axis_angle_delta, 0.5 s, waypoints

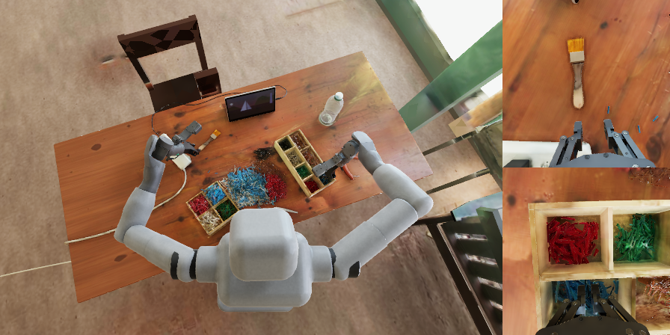R 380 -304 38, -19 32 -93, 86 51 0, 8. L 500 283 105, 37 -32 -87, -66 -75 0, 29. Camera 17 36 1271, 31 -1 -95, -1 -100 0

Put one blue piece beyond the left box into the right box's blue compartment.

right position: 0.3 -1.2 5.5; rotation: 0.26 0.13 -0.96 9.7; gripper: 2.3
left position: -1.8 -3.0 -6.0; rotation: 0.53 0.49 -0.69 15.5; gripper: 1.2
